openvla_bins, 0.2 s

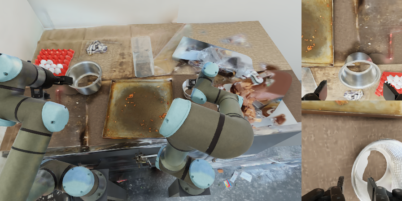R 287 -42 1117, 2 33 94, 5 -94 33, 40. L -397 -75 772, -1 4 100, -100 5 -1, 87. Camera 1051, -1 -51 -86

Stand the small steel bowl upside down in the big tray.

128 131 136 128 128 128 115 128 128 128 128 128 128 254
